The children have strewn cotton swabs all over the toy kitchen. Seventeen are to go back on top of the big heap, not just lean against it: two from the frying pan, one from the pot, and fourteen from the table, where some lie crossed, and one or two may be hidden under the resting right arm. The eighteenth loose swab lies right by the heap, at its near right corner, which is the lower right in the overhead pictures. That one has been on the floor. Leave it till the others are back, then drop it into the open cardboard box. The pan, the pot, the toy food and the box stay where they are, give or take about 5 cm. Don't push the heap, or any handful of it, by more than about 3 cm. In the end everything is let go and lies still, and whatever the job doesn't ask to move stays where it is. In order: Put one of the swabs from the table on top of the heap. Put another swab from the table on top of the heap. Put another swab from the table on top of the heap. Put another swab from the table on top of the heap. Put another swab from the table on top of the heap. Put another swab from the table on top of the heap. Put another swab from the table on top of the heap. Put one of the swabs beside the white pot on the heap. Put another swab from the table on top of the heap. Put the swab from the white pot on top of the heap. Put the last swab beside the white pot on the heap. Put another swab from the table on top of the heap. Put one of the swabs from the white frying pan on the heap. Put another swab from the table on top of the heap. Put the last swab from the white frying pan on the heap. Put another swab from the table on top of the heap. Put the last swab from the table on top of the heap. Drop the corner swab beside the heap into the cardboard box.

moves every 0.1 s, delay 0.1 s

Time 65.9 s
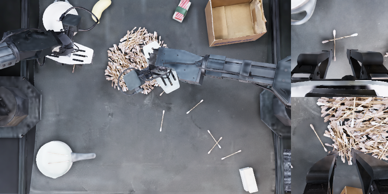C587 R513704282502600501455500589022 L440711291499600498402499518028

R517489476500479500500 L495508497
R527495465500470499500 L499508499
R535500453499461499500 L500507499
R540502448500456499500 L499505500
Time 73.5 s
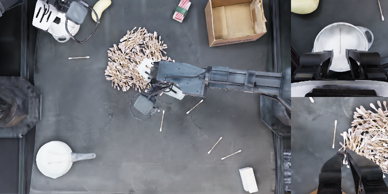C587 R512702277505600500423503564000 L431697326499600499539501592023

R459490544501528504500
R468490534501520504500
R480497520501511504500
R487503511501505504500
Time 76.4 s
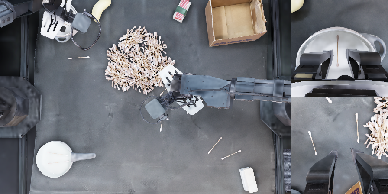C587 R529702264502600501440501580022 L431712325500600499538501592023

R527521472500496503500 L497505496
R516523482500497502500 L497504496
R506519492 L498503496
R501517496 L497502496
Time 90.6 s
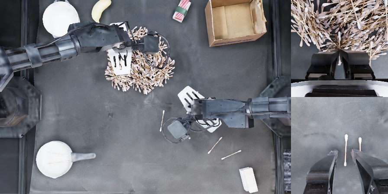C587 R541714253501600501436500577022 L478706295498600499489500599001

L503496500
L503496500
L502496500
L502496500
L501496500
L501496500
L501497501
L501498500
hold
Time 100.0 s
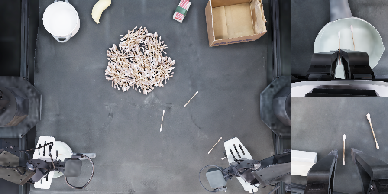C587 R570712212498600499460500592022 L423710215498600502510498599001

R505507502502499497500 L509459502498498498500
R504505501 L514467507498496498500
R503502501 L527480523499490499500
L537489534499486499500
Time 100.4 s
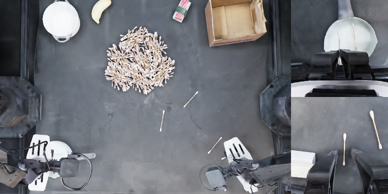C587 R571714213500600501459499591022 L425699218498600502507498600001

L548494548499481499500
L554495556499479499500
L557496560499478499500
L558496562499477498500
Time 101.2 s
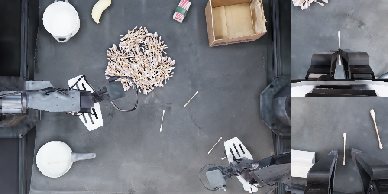C587 R571714213501600501459500591022 L458698259497600500458499591001

L550495552500482498500
L542494543500486497500
L529499527500491497500
L520503515500494497500
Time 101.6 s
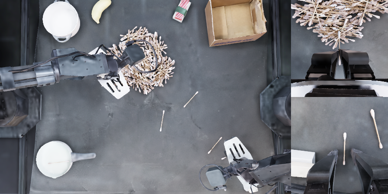C587 R571714213501600501459500591022 L471699277497600499441499581001

L514509505501497498500
L511511502501498497500
L510506500501499497500
L507501500
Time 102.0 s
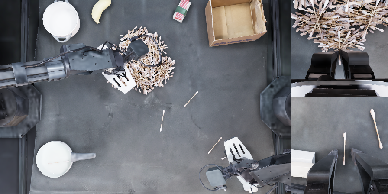C587 R571714213501600501459500591022 L474703279497600499438499579001

L503499499
L503497499
L503497499
L503497499
L503497500
L503497500
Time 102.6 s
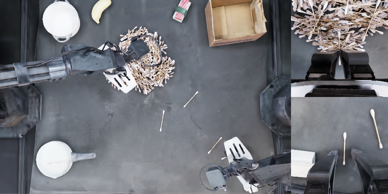C587 R571714213501600501459500591022 L475704279498600499438499578001

L503497499
L502497499
L502497499
L502497500
L502497500
L501498499
L502499499
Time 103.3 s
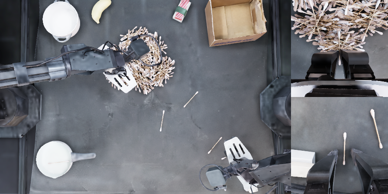C587 R571714213501600501459500591022 L475704279498600500437499578001

hold
hold
hold
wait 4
R499501500 L500500500499500500523
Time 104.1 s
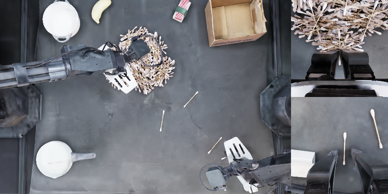C587 R571714213501600501459500591022 L476704279499600500438499578001

L499500500500500500523
L499498500500500500516
R500501500 L499497500
L495492494500502500500
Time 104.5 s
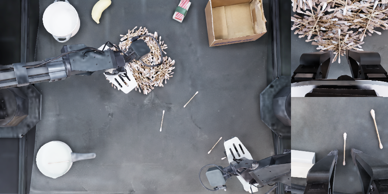C587 R571714213501600501459500591022 L476704279498600500438499578023

L491488488
R500501500500500500478 L478491471500506500500
R500501500500500500478 L466497457500509501500
R500501500500500500490 L455500444500512501500
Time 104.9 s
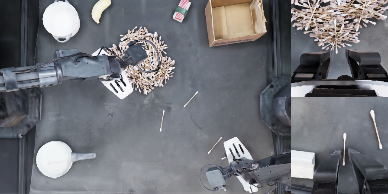C587 R571714213501600501459499591005 L472700273500600500441500581023

R501498500 L449503437500513501500
R501497500 L446504433500514502500
R500497500 L444505433500514502500
R500490500 L443506434500514502500
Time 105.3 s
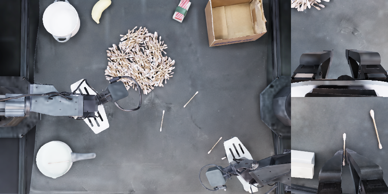C587 R571714213501600501458499591001 L457698250501600500455500589023

R499484500 L443507435500514502500
R495468502 L443507435501514503500
R489455504499502502500 L444507436501514503500
R476457515499506502500 L445507439501514503500
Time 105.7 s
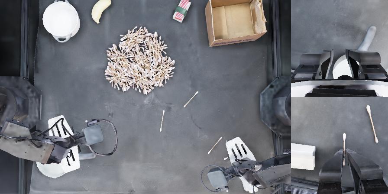C587 R571708214502600502458499591001 L440698225501600500470501595023

R464465526499510501500 L447508443502514502500
R449479540499514501500 L457509455502511502500
R441488548499517501500 L467510465502509502500
R435495553499519501500 L483508480501505501500
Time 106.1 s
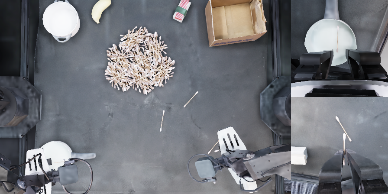C587 R559699224502600502469499595001 L424699205500600500485500599023

R434497555500519501500 L492506490
R433497555500519501500 L497505497
R433497555500519501499 L499504499
R433497556500518501499 L499504500
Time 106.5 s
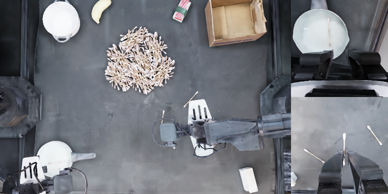C587 R536699242502600501492499600001 L421700201500600500489500599023

R433496557500518501499 L500504501
R433495557500518502499 L499504501
R434494556500519502499 L500504501
R439493551500518502499 L499503501
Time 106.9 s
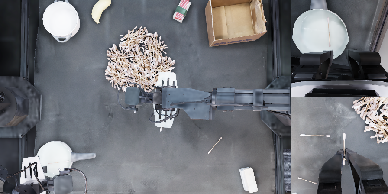C587 R513700260503600501513499599001 L421700201500600500489500599023

R446492547500516502499
R461494534500511502499
R472494524500508502499
R484501513500505502499
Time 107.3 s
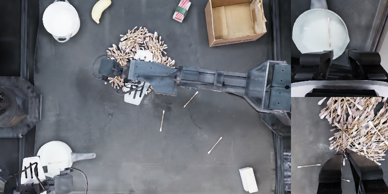C587 R496701274503600500529499596001 L421701201500600501488499599023

R491507506500503502499
R494505504500502503499
R496502503500502503499
R498497503
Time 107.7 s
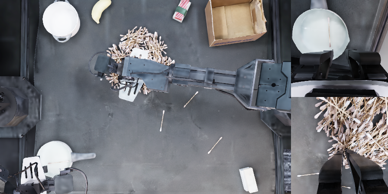C587 R493705276503600500531499595001 L420701201500600501488499599023

R500496503
R501494503
R501494503
R501494503
R501494503
R501494502
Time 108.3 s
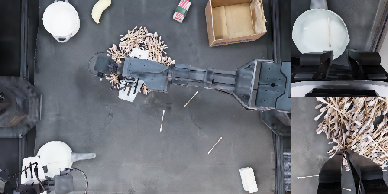C587 R493706276502600500531499595001 L420701201500600501488499599023

R500494503
R499493502
R499494501
R499494500
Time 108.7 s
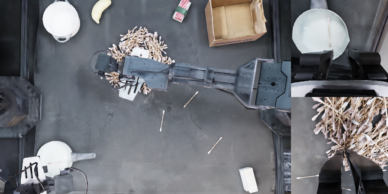C587 R493706276503600500532499595001 L420701201500600501488499599023

R499495500
R500497500
hold
hold
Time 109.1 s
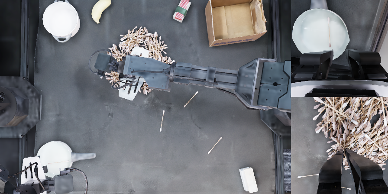C587 R493705276501600500532499595001 L420701201500600501488499599023

hold
hold
R500500500500500500522 L501500503
R500499500500500500522 L503500507
R500498500500500500516 L506500515
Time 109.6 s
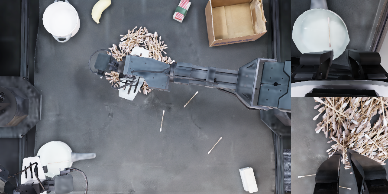C587 R493705276501600500532499595013 L421701201500600500489500599023

R500496500 L508501522
R506492495500496500500 L507504521
R511488489500493500500 L505507516
R525490476500485500500 L502517509
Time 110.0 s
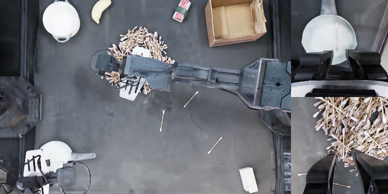C587 R495703276502600500531499595022 L423701206500600500489500599023

R536495463500478500500 L501525505
R548499449500471500500 L501527504
R556502442500467500500 L500524504
R561503440501465500500 L500519505
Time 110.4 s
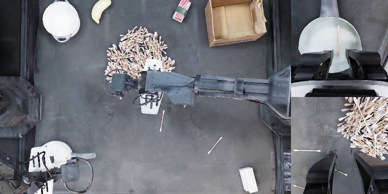C587 R508700264501600500506500600022 L423708207500600500489500599023

R563504440501464500500 L500515504
R564506441501464499500 L500509504
R564506442500464499500 L500506504
R564509443500464498500 L500504504
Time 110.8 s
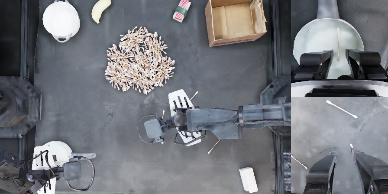C587 R530699244500600501464499593022 L423712207500600500489500599023

R563511444500465498500 L499504505
R554521452501470498500 L499503505
R546530460501475498500 L499502505
R531535475501483498500 L500502503
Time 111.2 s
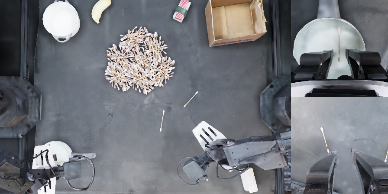C587 R550701226499600500431499573022 L423713207500600500489500599023

R520536486501489498500 L500501502
R511532495502495497500 L500501501501500500478
R507530499502497496500 L500501501501500500478
R506523500502497496500 L500501500500500500490
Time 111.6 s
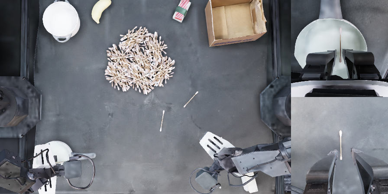C587 R556709221498600499424499565022 L423713208500600501489499599006

R506518500502498496500 L500500500
R506514501502498496500 L500499500
R506513501502498496500
R506512500502498497500 L500492500
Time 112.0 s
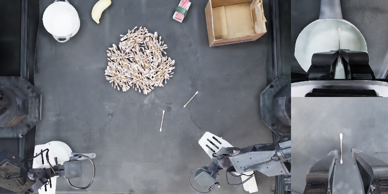C587 R556711221498600499424499565022 L423713208500600501489499599000

R506512500502498497500 L500486500
R506511501502498496500 L500470499
R505508500502498497500 L503457497
R504505500 L508459502499498499500
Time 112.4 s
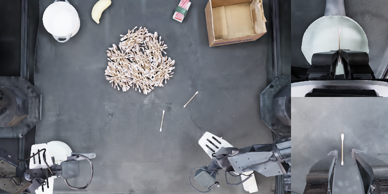C587 R557713221500600500423499564022 L422707209499600502489498599000

R501502500 L513466509499496499500
L523480525499491499500
L532488538499488499500
L541494553499484499500
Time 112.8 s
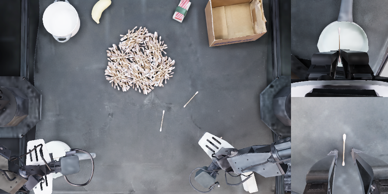C587 R557714221501600501423500563022 L426698215498600502482498598000

L545497563499481500500
L546498568500479500500
L548498569500479500500
L550496568500480499500
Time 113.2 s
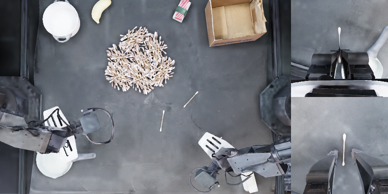C587 R557714221501600501423500563022 L441698238498600501460498592000

L552495569500480498500
L552495570500480498500
L553495570500480498500
L553495570500481498500
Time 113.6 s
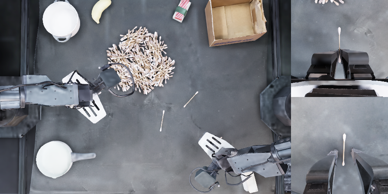C587 R557714221501600501423500563022 L457698262497600500438498579000

L553494571500481498500
L547493563500484498500
L542493556501486497500
L532495538501490497500
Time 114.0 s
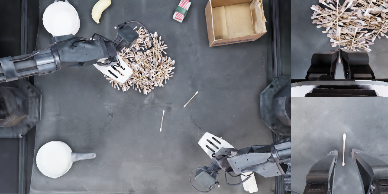C587 R557714221501600501423500563022 L472699286496600499422498563000

L523497525501493497500
L514504512501497497500
L510509507501498497500
L508507504
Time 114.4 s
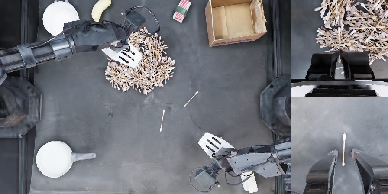C587 R557714221501600501423500563022 L477702293497600499418498557000

L505504502
L503499501
L502497501
L502495501
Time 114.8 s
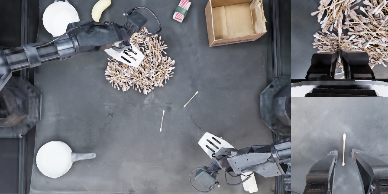C587 R557714221501600501423500563022 L478705294498600499418499557000

L502495501
L502495501
L502495501
L502495500
L501495501
L501496501
L501497500
L501498500
hold
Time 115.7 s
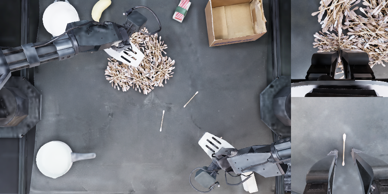C587 R557714221501600501423500563022 L479704294499600499417499556000

hold
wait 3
R500500499500500500477 L501499500500500500525
R500501500500500500477 L500499500500501500525
R500501499499500500490 L500497500500501500517
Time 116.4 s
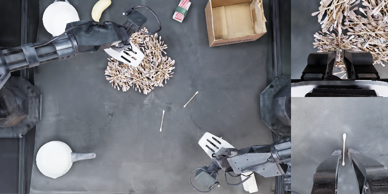C587 R557714221501600502423500563005 L479704294499600499417499556016

L500495500
R500500499 L492483502
R499499499 L486472504
R500493500 L466468508
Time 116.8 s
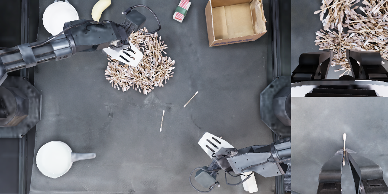C587 R557714221501600501422500563001 L477700294499600499417500556025

R500486500 L448474510
R495469503500502501499 L431486512
R489454504499503502499 L421496514
R474454516499508502499 L416503514
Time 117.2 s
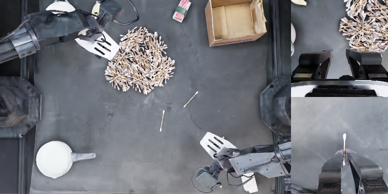C587 R558709222503600502423501563001 L459691298500600500418501557025

R463461528499513502499 L415505514
R450476542499519502499 L423507511
R441486550499522502499 L432508510
R436494555499523502499 L452509505499501502500
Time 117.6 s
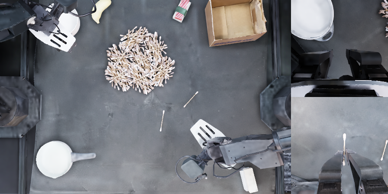C587 R546699232503600502434500575001 L432690303501600500418501557025

R434496557500523502499 L467510503
R434495557500524502499 L484509500498501502500
R434495558500524502499 L493507498498501502500
R433494559500525502499 L497506498
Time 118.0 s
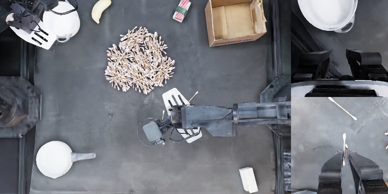C587 R524699251503600501457500590001 L422691305501600501418500557025

R434495559500524502499 L498506497498501502500
R440494554500522502499 L498506498
R446492549500520502499 L498506498498501502500
R459493536500515503499 L498505498
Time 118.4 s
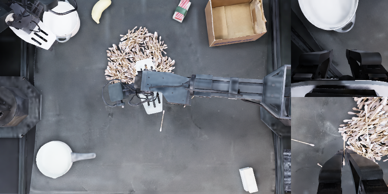C587 R503700270504600501483500599001 L421691304501600501418500557025

R469493526500511503500 L499504499
R482500514500506503500 L499503499
R490507507500503503500
R493506503500502503500
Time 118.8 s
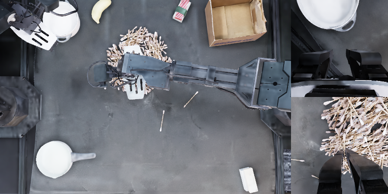C587 R494703277504600500494500600001 L421692304499600499418500557025

R495503502501502503500
R497499502500502502500
R499497502
R499495502
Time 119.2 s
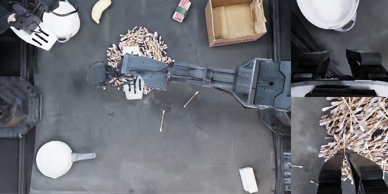C587 R493706278503600500494500600001 L421692304499600499418500557025

R499494502
R499493502
R499493502
R499494502
R499494502
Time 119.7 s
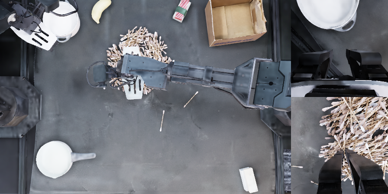C587 R493706278503600500495500600001 L421692304499600499418500557025

R499494502
R499495501
R499495501
R499495500
